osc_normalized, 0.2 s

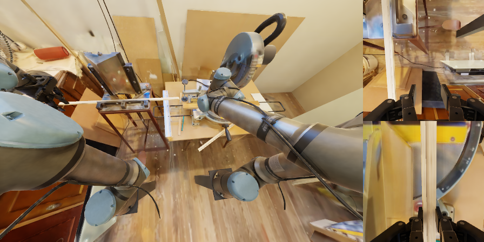R 499 -263 122, -1 0 -100, -100 -1 1, 22. L 489 596 249, -1 -6 -100, -100 0 1, 46. Camera 79 6 753, 46 -10 -88, -11 -99 6

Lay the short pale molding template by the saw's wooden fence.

[0.008, -0.003, -0.092, -0.005, -0.007, -0.002, 1.00, 0.000, 0.000, 0.000, 0.000, 0.000, 0.000, -0.06]
